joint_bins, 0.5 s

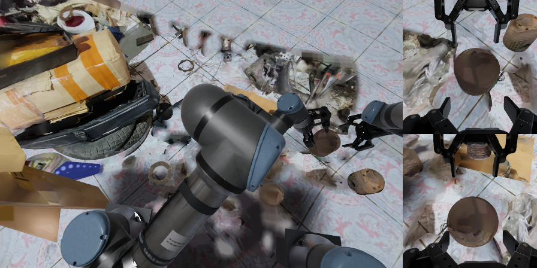R joints -113 -137 -105 -45 121 -120, 481 -502 122, -3 57 -82, 100 4 0, 88. L joints -127 -153 -82 -12 64 44, 477 -379 123, 2 -57 -82, -100 -4 1, 87. Camera 78 1 1002, 37 11 -92, 13 -99 -7

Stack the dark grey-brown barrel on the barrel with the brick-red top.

126 127 128 129 128 128 255 127 126 132 125 127 130 254
